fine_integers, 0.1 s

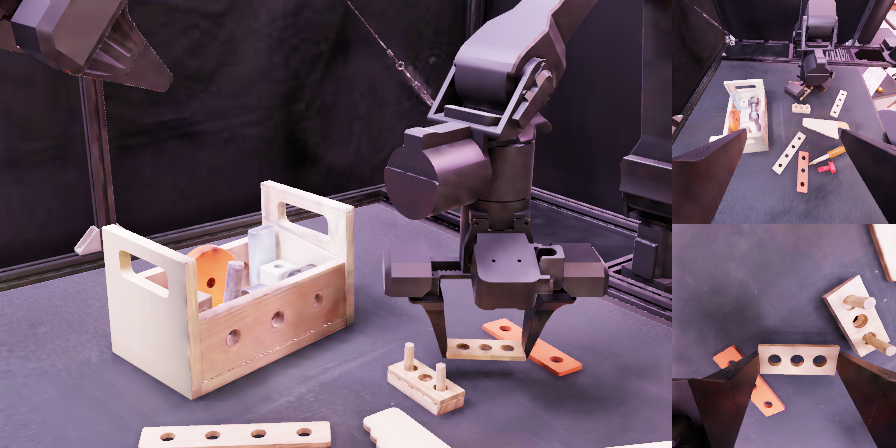R -20 -179 32, 0 -1 -100, 60 80 -1, 64. L 28 122 303, 6 -79 -62, -100 -7 -1, 86. Camera -483 320 389, 76 -55 -34, -58 -81 0
-1978,-17931,3223,9913,29744,-210,6418,2843,12215,30303,17482,-16320,8617,8600

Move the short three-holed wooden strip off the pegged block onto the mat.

-1966,-17989,2728,9878,29756,-221,5301,2842,12215,30305,17471,-16320,8626,8600
